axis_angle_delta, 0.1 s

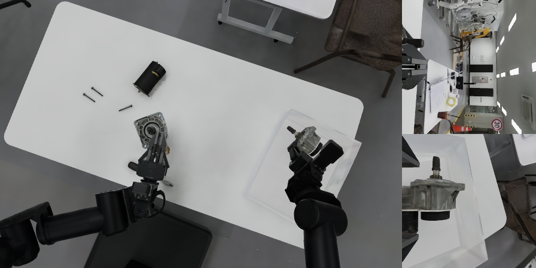R 593 -399 111, 54 -15 -83, -31 -95 -3, 88. L 466 48 220, 99 16 1, 16 -99 0, 8. Camera 430 -98 1156, 9 4 -99, 36 -93 0

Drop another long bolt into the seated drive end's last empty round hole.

right position: 0.0 0.0 0.0; rotation: -0.31 0.47 -0.83 0.1; gripper: 8.8
left position: 0.0 0.0 -0.6; rotation: -0.03 0.92 -0.40 0.3; gripper: 0.0
